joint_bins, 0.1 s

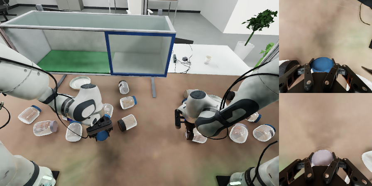R joints 21 5 18 -156 -14 153 -29, 281 -299 42, -4 -15 -99, 99 -15 -2, 72. L joints -34 0 -13 -156 -24 148 126, 227 238 68, -23 -7 -97, -46 89 4, 70. Camera -144 34 822, 71 -1 -71, 2 -100 3

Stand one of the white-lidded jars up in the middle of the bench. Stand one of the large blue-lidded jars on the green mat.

128 122 127 122 146 134 111 178 133 127 133 132 120 112 139 164
